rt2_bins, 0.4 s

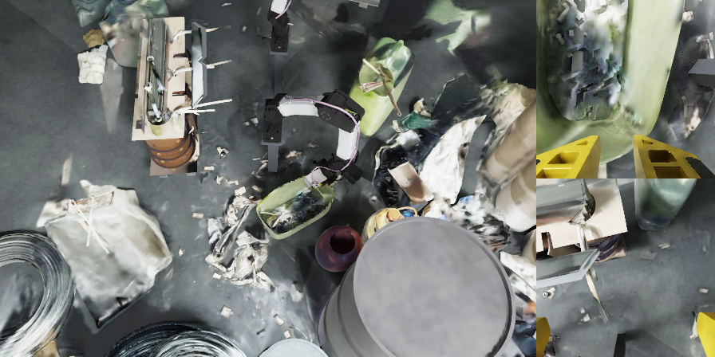R 279 -275 718, 50 0 -87, -1 -100 -1, 94. L -190 385 226, 39 2 -92, 64 -72 26, 21. Camera -50 1163 1759, 3 -45 -89, -100 -7 0

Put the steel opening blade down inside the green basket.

1 128 128 128 128 128 128 0 128 128 128 128 128 128 195
